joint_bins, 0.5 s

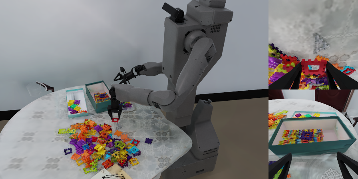R joints 30 -3 -2 125 -4 -27 -1, 449 -246 141, 93 -2 -37, -2 -100 0, 89. L joints 61 33 -88 -88 -30 33 83, 565 93 75, 6 20 -98, -90 44 3, 47. Camera 942 1492 1309, -29 -77 -56, -94 35 0

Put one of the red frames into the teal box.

128 128 128 128 128 128 128 253 140 108 126 133 141 145 135 102
